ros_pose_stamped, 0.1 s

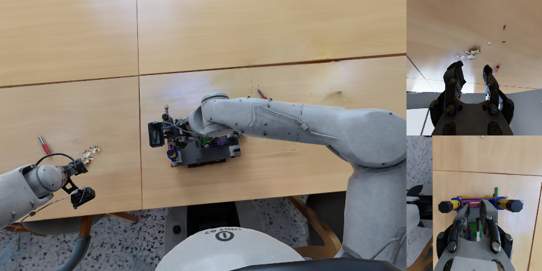R 387 131 201, -4 62 -78, 100 6 0, 23. L 322 506 104, 22 13 -97, -41 91 3, 42. Camera 238 32 909, 20 -2 -98, -9 -100 0
right_pose: {position: {x: 0.3868, y: 0.1306, z: 0.2009}, orientation: {x: -0.649, y: -0.687, z: -0.225, w: 0.240}}
right_gripper: {position: 0.0226}
left_pose: {position: {x: 0.3217, y: 0.5058, z: 0.1045}, orientation: {x: -0.205, y: 0.970, z: 0.039, w: 0.123}}
left_gripper: {position: 0.0425}

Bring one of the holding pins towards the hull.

right_pose: {position: {x: 0.3884, y: 0.1299, z: 0.2010}, orientation: {x: -0.650, y: -0.685, z: -0.226, w: 0.239}}
right_gripper: {position: 0.0000}
left_pose: {position: {x: 0.3283, y: 0.5267, z: 0.1005}, orientation: {x: -0.213, y: 0.967, z: 0.042, w: 0.130}}
left_gripper: {position: 0.0429}
